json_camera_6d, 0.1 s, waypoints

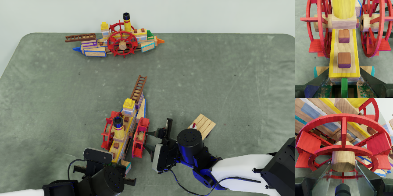R -7 130 696, -77 -18 61, 18 -98 -6, 31. L -100 189 643, 17 -20 97, 97 20 -14, 31. Camera 715, 0 -57 -82
{"right": {"position": [-0.007, 0.130, 0.696], "rotation": [-0.611, -0.067, -0.789, 0.183, -0.981, -0.058], "gripper": 0.031}, "left": {"position": [-0.100, 0.189, 0.643], "rotation": [0.164, -0.961, -0.224, 0.971, 0.197, -0.135], "gripper": 0.031}}

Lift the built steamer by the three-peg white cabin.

{"right": {"position": [-0.009, 0.129, 0.694], "rotation": [-0.611, -0.068, -0.788, 0.185, -0.981, -0.059], "gripper": 0.000}, "left": {"position": [-0.100, 0.187, 0.643], "rotation": [0.157, -0.959, -0.235, 0.973, 0.191, -0.132], "gripper": 0.000}}
